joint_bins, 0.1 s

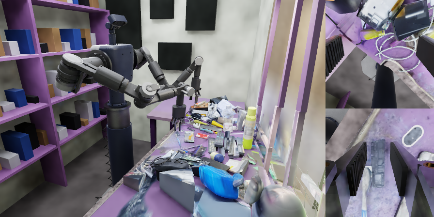R joints -30 110 27 -46 55 87 -64, 402 119 32, -11 19 -98, 86 52 1, 27. L joints -129 -106 88 -103 23 144 -32, 446 414 151, -8 0 -100, 67 -74 -5, 74. Camera 757 -1145 664, -32 88 -34, 94 35 0

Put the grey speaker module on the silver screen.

127 125 125 127 134 124 127 97 128 128 128 128 128 128 128 252
